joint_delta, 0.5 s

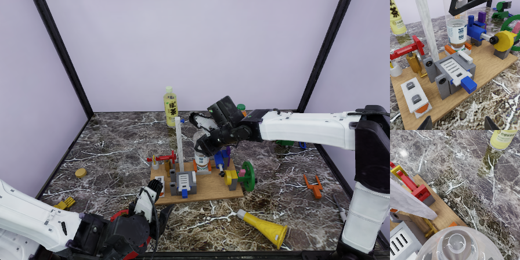R joints 50 105 81 -23 0 -3, 335 -26 150, 45 52 -73, 76 -64 1, 52. L joints -90 82 25 22 -54 -28, 140 93 103, 81 -47 -35, -51 -86 -2, 53. Camera -171 -6 653, 76 1 -65, 0 -100 -1

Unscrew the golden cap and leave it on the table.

R500487447559498502489 L500500500500500500501
